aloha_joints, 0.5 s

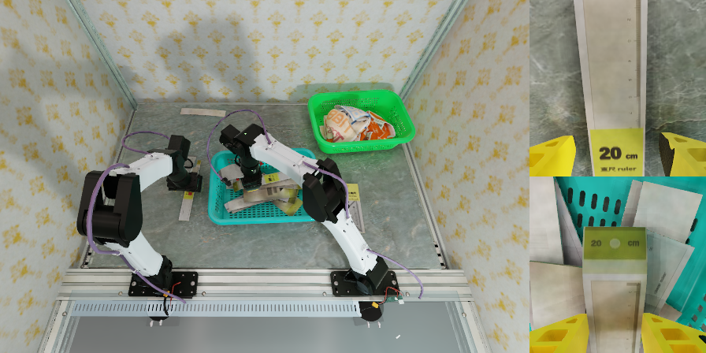R joints 47 139 128 -77 -1 -58, 323 50 59, 0 5 -100, 97 26 1, 34. L joints -3 99 58 -39 -1 -3, 321 269 18, 16 0 -99, -6 -100 -1, 53. Camera -112 3 855, 50 -1 -87, 0 -100 0
[-0.052, 1.735, 1.006, -0.681, -0.012, -0.055, 0.57, 0.817, 2.422, 2.234, -1.344, -0.026, -1.011, 0.37]

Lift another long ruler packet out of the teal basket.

[-0.049, 1.727, 1.008, -0.685, -0.008, -0.054, 0.57, 0.819, 2.424, 2.280, -1.400, -0.017, -1.015, 0.32]
